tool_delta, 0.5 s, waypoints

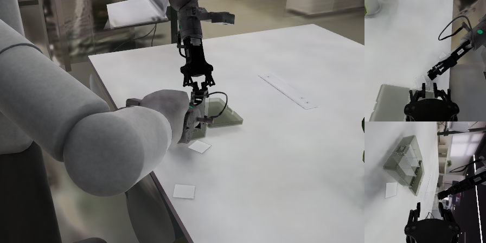R 53 470 865, 29 33 90, 8 -94 32, 48. L 47 445 912, 15 79 -59, -81 -25 -54, 20. Camera 613, 0 51 86, 100 0 0

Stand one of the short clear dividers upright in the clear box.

R500501500500500500499 L500500512500500500501
